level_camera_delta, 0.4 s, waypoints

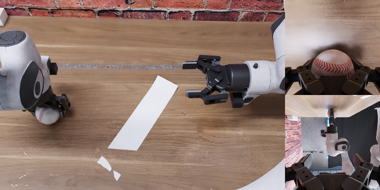R 116 600 463, -100 3 -1, 1 0 -100, 85. L -292 778 462, 0 100 -1, 100 0 0, 70. Camera 799, 0 82 57, 100 0 0

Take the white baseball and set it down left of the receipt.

R500500500500500500500 L500497498500500500515
